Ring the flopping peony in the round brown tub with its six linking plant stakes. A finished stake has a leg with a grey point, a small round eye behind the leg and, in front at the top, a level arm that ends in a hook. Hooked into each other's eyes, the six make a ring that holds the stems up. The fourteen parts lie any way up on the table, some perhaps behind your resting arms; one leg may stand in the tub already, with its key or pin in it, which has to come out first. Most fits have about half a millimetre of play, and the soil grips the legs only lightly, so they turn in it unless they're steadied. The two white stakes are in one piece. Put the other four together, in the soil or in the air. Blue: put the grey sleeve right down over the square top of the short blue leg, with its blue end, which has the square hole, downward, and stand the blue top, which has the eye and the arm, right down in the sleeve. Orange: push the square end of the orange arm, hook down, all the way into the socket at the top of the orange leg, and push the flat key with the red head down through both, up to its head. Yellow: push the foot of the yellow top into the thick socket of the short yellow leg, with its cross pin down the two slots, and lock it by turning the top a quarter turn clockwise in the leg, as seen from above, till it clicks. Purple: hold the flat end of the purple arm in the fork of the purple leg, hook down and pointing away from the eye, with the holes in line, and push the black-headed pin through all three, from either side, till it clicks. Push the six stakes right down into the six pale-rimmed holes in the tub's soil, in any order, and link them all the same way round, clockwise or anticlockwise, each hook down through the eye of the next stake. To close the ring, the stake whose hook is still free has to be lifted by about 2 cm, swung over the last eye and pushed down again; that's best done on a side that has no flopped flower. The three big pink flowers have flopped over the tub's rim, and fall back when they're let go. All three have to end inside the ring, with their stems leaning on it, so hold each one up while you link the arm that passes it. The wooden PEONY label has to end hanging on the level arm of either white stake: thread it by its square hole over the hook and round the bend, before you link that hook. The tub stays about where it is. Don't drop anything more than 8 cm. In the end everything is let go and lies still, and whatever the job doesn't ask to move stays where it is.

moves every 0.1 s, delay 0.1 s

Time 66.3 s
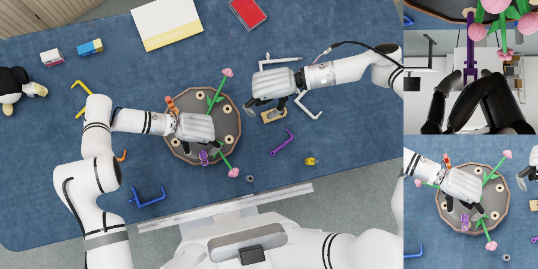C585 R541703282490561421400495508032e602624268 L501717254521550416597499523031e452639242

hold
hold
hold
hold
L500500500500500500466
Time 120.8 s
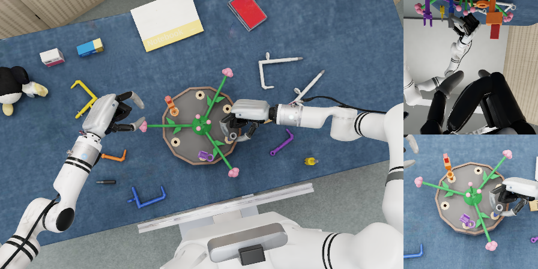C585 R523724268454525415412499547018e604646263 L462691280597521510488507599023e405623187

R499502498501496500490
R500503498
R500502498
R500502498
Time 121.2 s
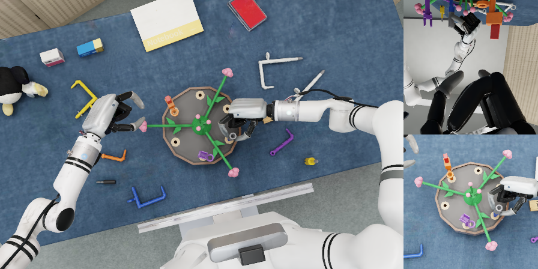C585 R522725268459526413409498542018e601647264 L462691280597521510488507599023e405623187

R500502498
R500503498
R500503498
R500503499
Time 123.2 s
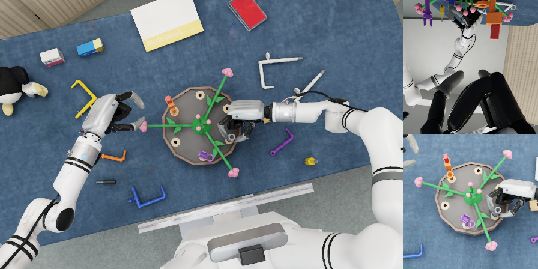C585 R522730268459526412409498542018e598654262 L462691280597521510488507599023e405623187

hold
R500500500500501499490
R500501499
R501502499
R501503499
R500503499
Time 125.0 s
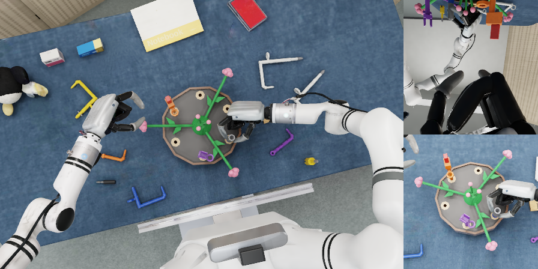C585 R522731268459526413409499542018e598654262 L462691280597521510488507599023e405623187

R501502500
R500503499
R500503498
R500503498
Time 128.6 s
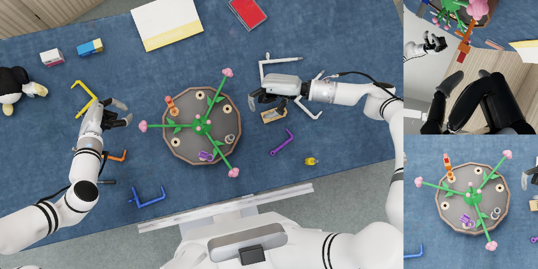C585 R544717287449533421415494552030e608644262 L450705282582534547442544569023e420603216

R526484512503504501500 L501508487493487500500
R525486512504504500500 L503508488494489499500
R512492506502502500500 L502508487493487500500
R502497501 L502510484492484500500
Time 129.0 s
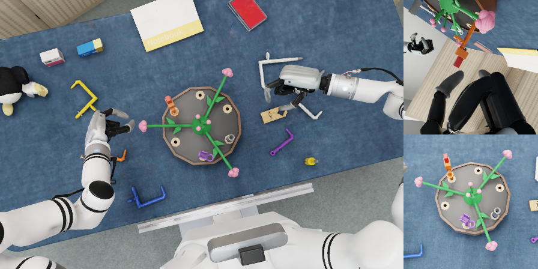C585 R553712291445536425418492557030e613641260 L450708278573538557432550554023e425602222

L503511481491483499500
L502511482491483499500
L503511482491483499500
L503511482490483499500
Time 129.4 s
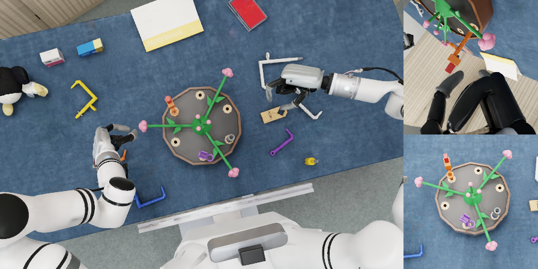C585 R554712291444536425418492557030e613641260 L451712270558545568422556529023e432602229

L503510484491484499500
L503508487493486500500
L502506489495489500500
L501503494497494500500
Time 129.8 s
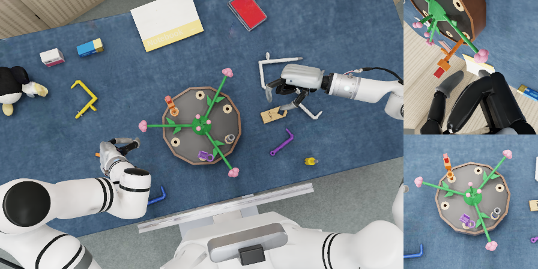C585 R553712291444536425418492557030e613641260 L452716264543553573419559505023e438603233

L500503496497495500500
L501504495497495499500
L502504494497494499500
L502504494497494500500
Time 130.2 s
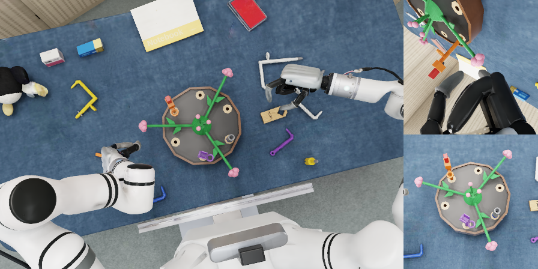C585 R553712291444536425418491557030e613641260 L452717262537556574420559496023e439603234

L502504494497494500500
L501503495497495500500
L500501497
hold
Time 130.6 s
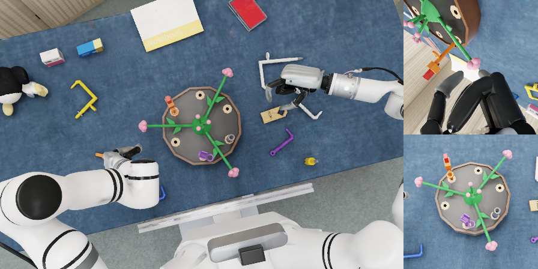C585 R553712291444536425418491557030e613641260 L452718260532559574420559487023e441604235

hold
hold
L501505493496493499500
L502509485492485499500
L503511482491482499500
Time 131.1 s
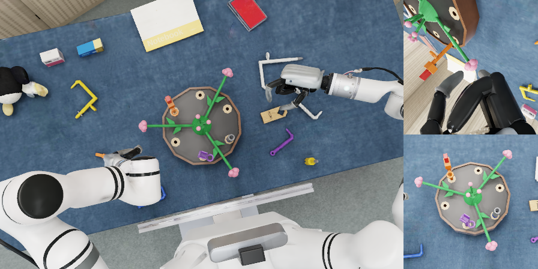C585 R553712291444536425418491557030e613641260 L452720258527562574422559479023e441605236

L503511482491483499500
L503511482491483499500
L502511481491482499500
L502511481490482499500
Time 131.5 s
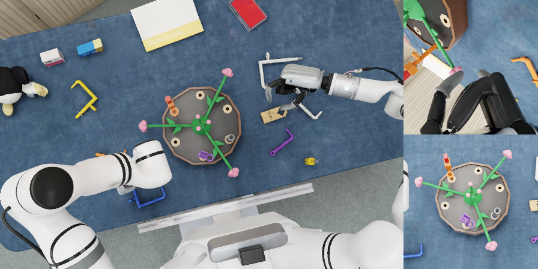C585 R553712291444536425418491557030e613641260 L453724251509571570431556453023e443610238

L502511481490483499500
L503511481491483499500
L503511481491482499500
L503511481490482499500
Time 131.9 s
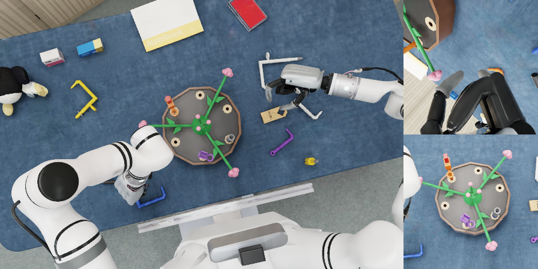C585 R553712291444536425418491557030e613641260 L454728243493579561447549431023e442617239

L502511481490483499500
L502511481491483499500
L503511481491482499500
L503511481490482499500
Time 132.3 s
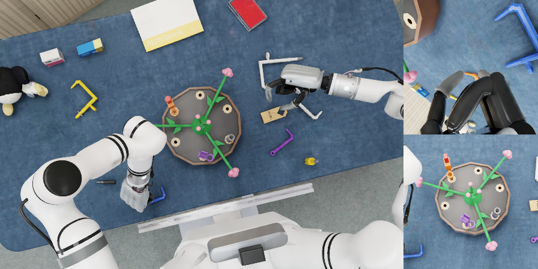C585 R553712291444536425418491557030e613641260 L455733236481586546468539414023e440624239

L503511481490483499500
L503511481491483499500
L503511481491482499500e491526491
L503511481490482499500e492527490
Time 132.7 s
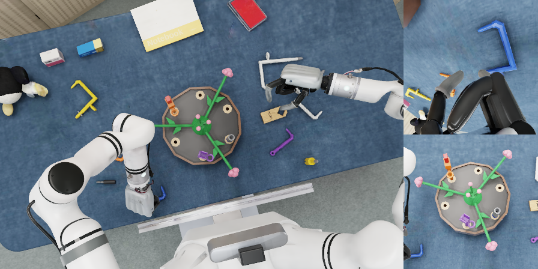C585 R553712291444536425418491557030e613641260 L456737229472592528491527404023e438633237

L503511481490482498500
L503510482491484498500
L502508485493487499500
L502507488494490499500
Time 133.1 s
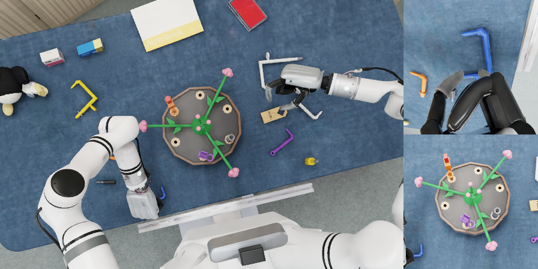C585 R553712291444536425418491557030e613641260 L457741222469595509515515402023e436643234

L500504493497494500500
L500503493497495500500
L501503494497494500500
L501504493496494500500
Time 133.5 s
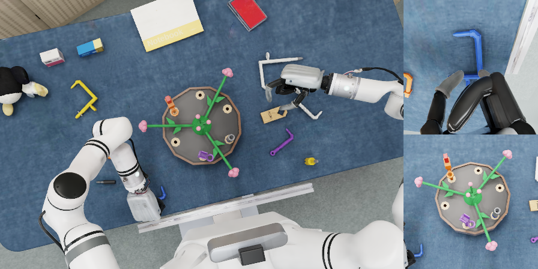C585 R553712291444536425418491557030e613641260 L457743219469595501525509404023e435647232

L501504493496494500500
L500504492497494500500
L500503493497495499500
L500502496498497500500
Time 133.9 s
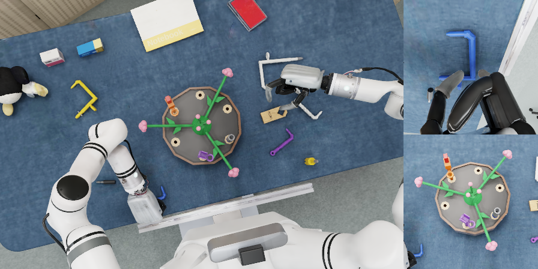C585 R553712291444536425418491557030e613641260 L458745217470595494533505406023e435650230

L500501498
hold
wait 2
L500503500
L500506500
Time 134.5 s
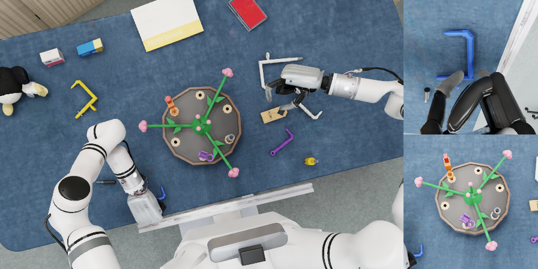C585 R553712291445536425418491557030e613641260 L458745216470595493535504406023e436652230

L500506500
L499506500
L499506500
L499505499
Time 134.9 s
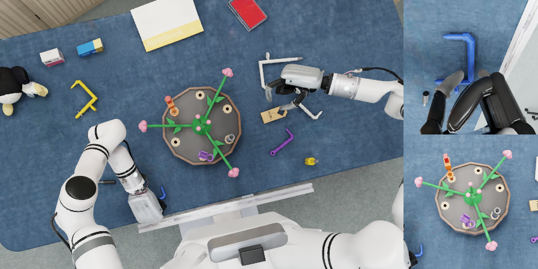C585 R553712291445536425418491557030e613641260 L458748216470595493535504407023e438654230

L500506499
L499507500
L500505500
L500504499
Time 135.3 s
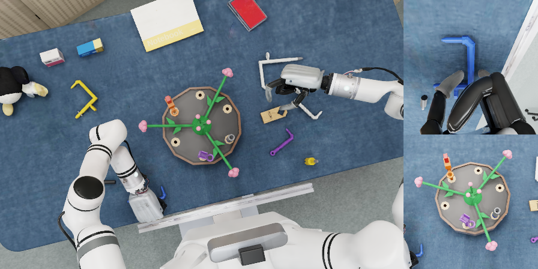C585 R553712291445536425418491557030e613641260 L458750216470595493535504406023e441657230

L499504500
L499504500
L500503500
Le498500499
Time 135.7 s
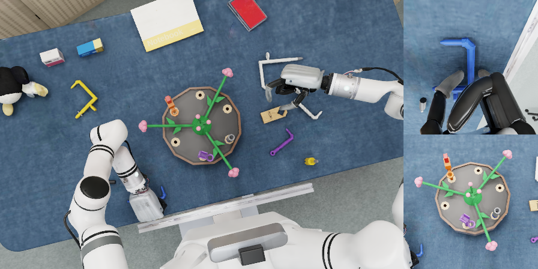C585 R553712291445536425418491557030e613641260 L458752216470595493535504407023e443659229

Le496498499
Le495497499
Le495497499
Le495497500
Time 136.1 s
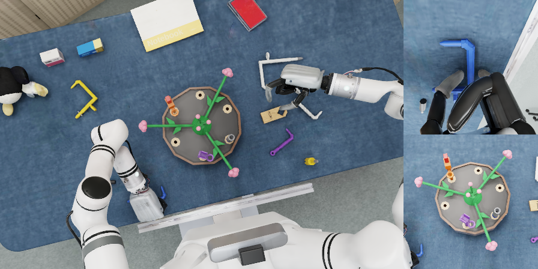C585 R553712291445536425418491557030e613641260 L458752216470595493535504406023e443660229

L499501499501499500479e496499499
L499502500501499500479e498501498
hold
hold
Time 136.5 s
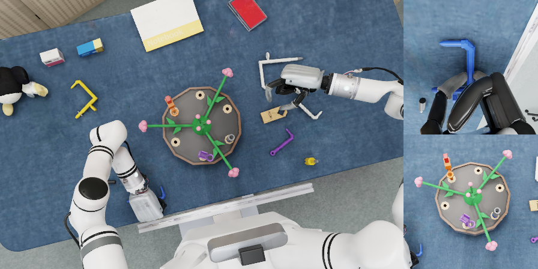C585 R553712291445536425418491557030e613641260 L457752216470595493536504407009e442659229

hold
hold
hold
hold
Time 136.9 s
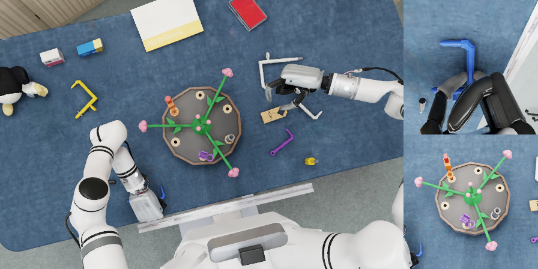C585 R553712291445536425418491557030e613641260 L457752216470595493536504407009e442659229

hold
L501489500
L501478500
L499472502
L498472502
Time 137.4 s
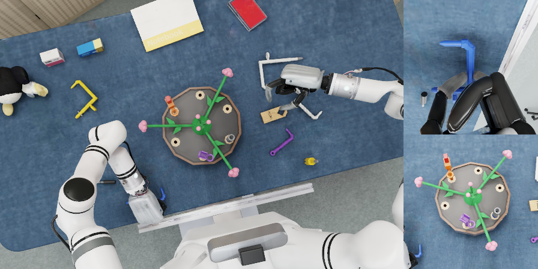C585 R553712291445536425418491557030e613641260 L458747216470595493535504407009e436654229

L499483502
L499495502
hold
hold
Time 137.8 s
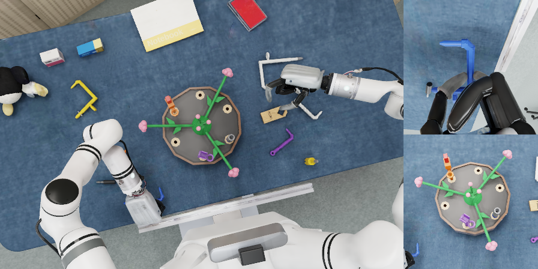C585 R553712291445536425418491557030e613641260 L457741216470595493536505407009e432648229

R494491502496504505491 L488495502502508499497
R488481503491508510491 L476490504505516498497
R486477504490509513500 L468487505506519500497
R487477504490509512500 L469487506507518500497
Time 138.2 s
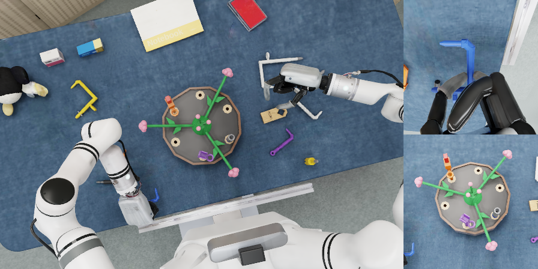C585 R550707292437524426423489563028e614641259 L452739217472596502522508403009e431644229

R486477503489509513500 L469488507507518499497
R486477504489509513500 L468488507507518499497
R487478505490510512500 L468488507507518500497
R487478504489510512500 L469489507506518499497
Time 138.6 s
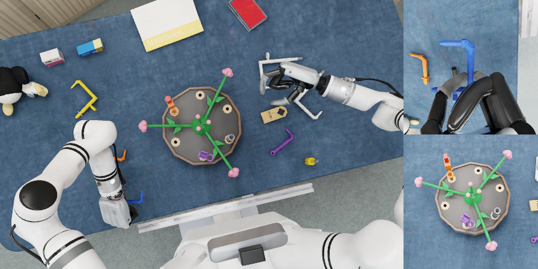C585 R544697293426500433434486574028e616641258 L440734219477596519496518402009e426635229

R487481505489509512500 L469489509506518499497e488483491
R486484505489509512500 L468489509507518499497
R486487504489509513500 L468489510507518498497
R486490503489509513500 L467490511507517499497
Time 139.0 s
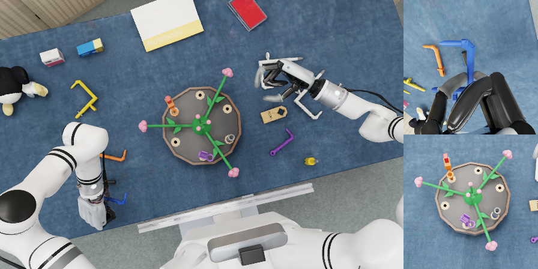C585 R538689295420476445447487584028e618642256 L427730223487594532470528409009e422627225

R486493503488509512500 L468490512506517499497
R485494503488509512500 L468490511506518498497
R485495504489509513500 L468490511507517499497
R485496504489509513500 L467490511507517499497
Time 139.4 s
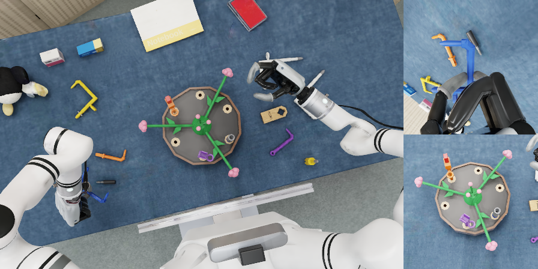C585 R532685296420454461460493591028e617648254 L415726227501590543449537422009e418620220

R486497503488510513500 L470490513506518499497
R486497503488509513500 L472490514506518500497
R485497503488509513500 L477490516505518501497
R485497503488509513500 L480490517505518502497
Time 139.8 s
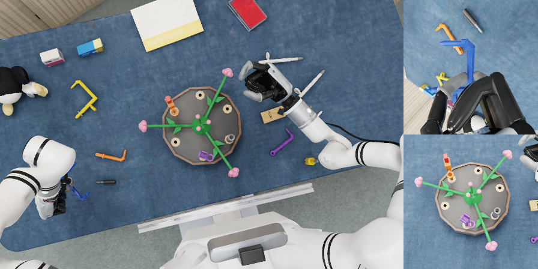C585 R525684297426435480473502596028e615656250 L404722233514586548431544442009e415614215

R491498501493505508500 L485490519505518503497
R498500501498502502500 L487490519504518504497
R502501502 L491490521504518505497e499495496
L494490522504518506497e500496497
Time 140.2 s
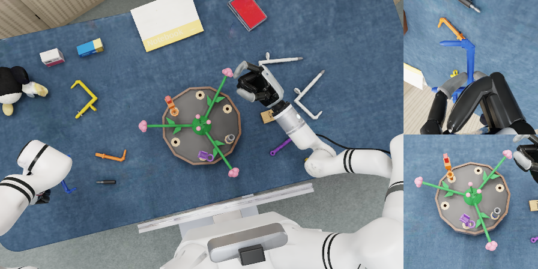C585 R522683298432428490478507597028e613661248 L398718240524584548417544465009e415610213

L498490523503518507497
L500490524503518508497
L502490525503518508497
L503490524503518508497
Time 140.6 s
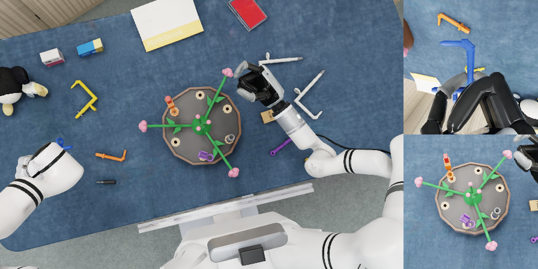C585 R523683298432428490479507597028e613661248 L397715250528585546407536490009e416608214

L504490525503518509497
L505491525503518509497
L505491525503518509497
L505491524503517509497
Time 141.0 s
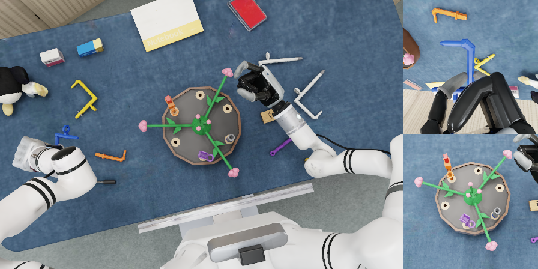C585 R523683298432428490479507597028e613661248 L399711260529586542404524516009e418608216

L505491522503516508497
L504493519502514507497
L502494515502511506497
L501496509501506503497
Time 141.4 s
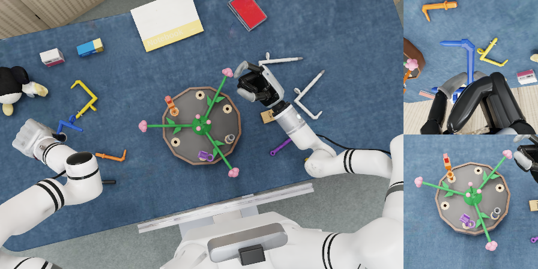C585 R523683298432428490479507597028e613661248 L401708269528588539408513537009e419608218

L501497507501504503497
L501497508501505503497
L502497508501506503497
L501497507501505503497
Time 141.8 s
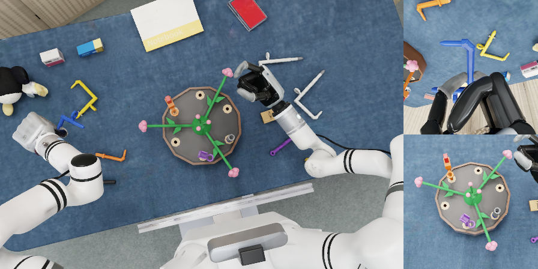C585 R523683298432428490479507597028e613661248 L402707272528588538410509544009e420608219

L502497507501505503497
L501497507501505502497
L501497506500504502497
L500498503
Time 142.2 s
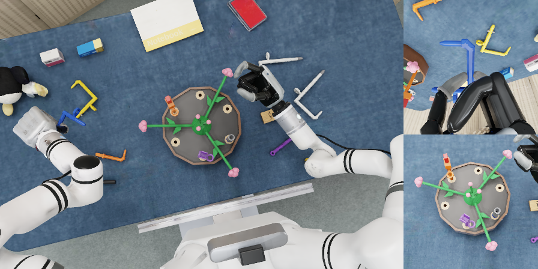C585 R523683298432428490479507597028e613661248 L403706275528589537414506550009e420609219

hold
hold
hold
L501496510502507504497
L504492520503515508497
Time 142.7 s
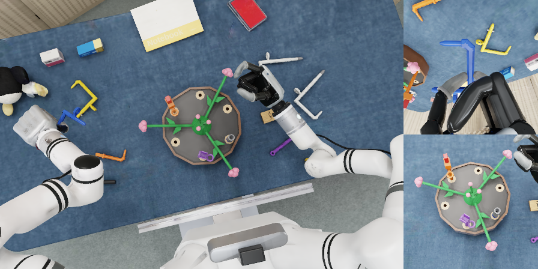C585 R523683298432428490479507597028e613661248 L403705276527589537415504552009e420609220

L506491525503518508497
L506492524503517508497
L506492524503517509497
L506492524503518509497
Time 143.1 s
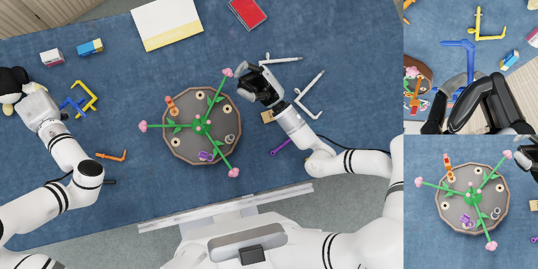C585 R523683298432428490479507597028e613661248 L405702286525590535430492571009e420609220

L507491524503517508497
L507491522503517509497
L510491521504517510497
L512492519504516510497
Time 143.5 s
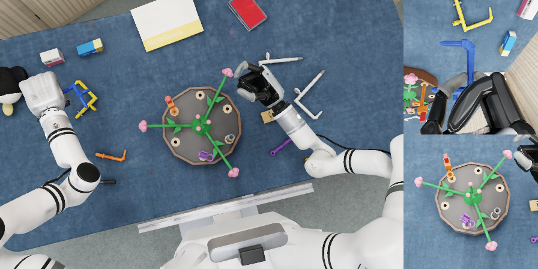C585 R523683298432428490479507597028e613661248 L408698296521592533452480585009e419611220

L516491517504515510497
L518490516505515511497
L523490513506515512497
L527489510507514512497
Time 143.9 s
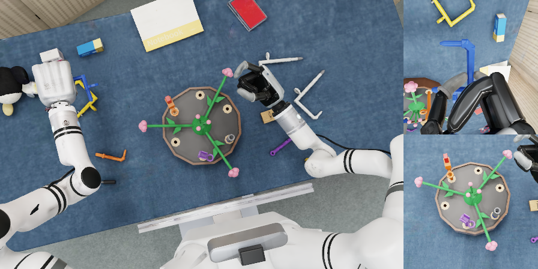C585 R523683298432428490479507597028e613661248 L414694303514593535476469592009e419614221

L532489504508511512497
L535489501509510512497
L526493500506507507497
L524493499506506507497
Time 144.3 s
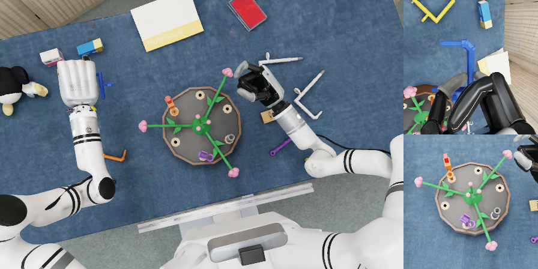C585 R523683298432428490479507597027e613661248 L426689305504590543497457590009e422620225

L529490498508506510497
L530493497506506507497
L529493497507506507497
L531491497508507510497
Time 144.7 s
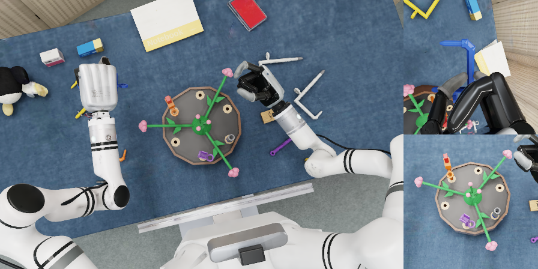C585 R523683298432428490479507597027e613661248 L437686304497586551510449585009e425626228

L529493498507506507497
L528491498507506507497
L532490498508507510497
L529492498507506507497
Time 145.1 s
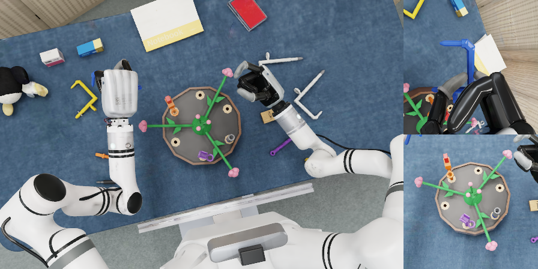C585 R523683298432428490479507597027e613661248 L449683303490579561525443578009e430633232

L528493497507506507497e507516502
L531492497508507510497e507517501
L528494497506506507497
L528494497506506507497
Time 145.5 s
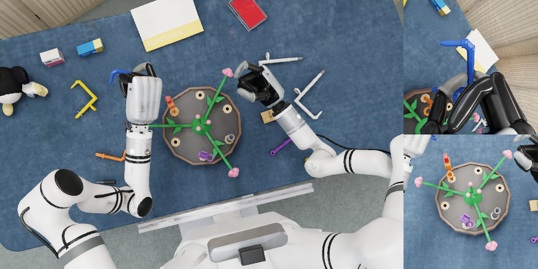C585 R523683298432428490479507597027e613661248 L461680302486571569539440569009e435639234

L532493497508507509497
L530495497507507508497e506514499
L530496497507507508497e503514497
L533496497507507508497
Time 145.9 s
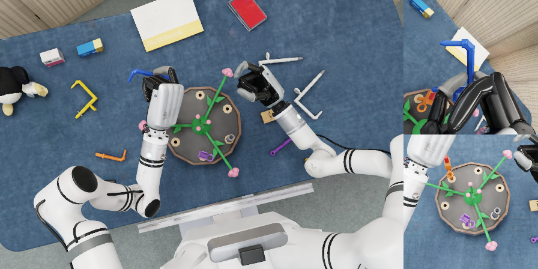C585 R523683298432428490479507597027e613661248 L472677301484561577553439559009e439644236

L531497496506506507497
L531497496506507508497
L534498496507507509497e510510500
L532498496507507508497e507511498
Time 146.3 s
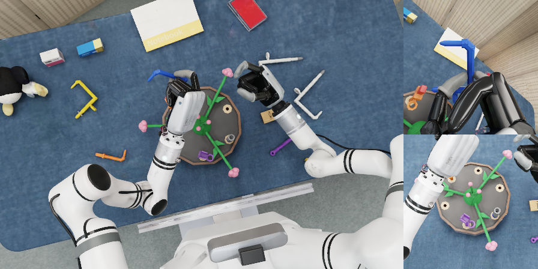C585 R523683298432428490479507597027e613661248 L485676300484551584566442548009e444648237

L532499496506507507497
L532499496507507508497
L532500496506507508497
L519500497503504505497
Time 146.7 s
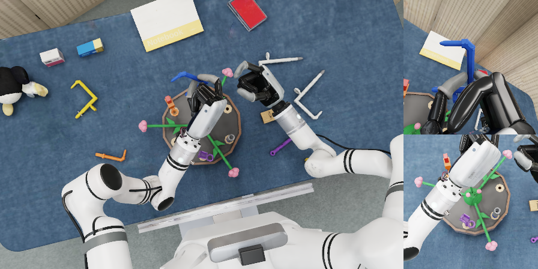C585 R523683298432428490479507597027e613661248 L498675298487541590576446535009e449651237

L515499498503503503497
L515499498504503504497
L516500498503503504497
L513500498502503503497
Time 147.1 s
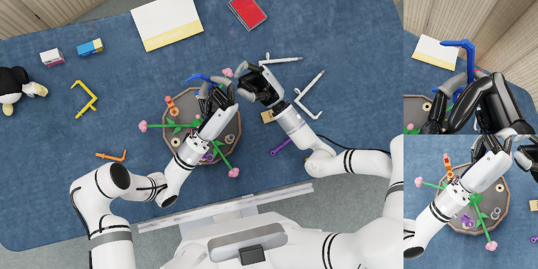C585 R523683298432428490479507597027e613661248 L505675298489536593581449529009e452651238

L510500499502502503497e500502499
L508500499502502503497e499502499
L508500499
L508499499501502501497
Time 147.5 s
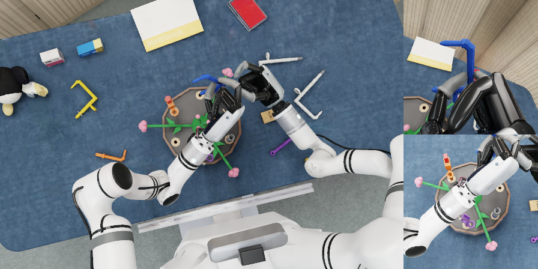C585 R523683298432428490479507597027e613661248 L509675297490533594584452525009e453652238

L508500499502502502497
L505500500
L503500499
hold
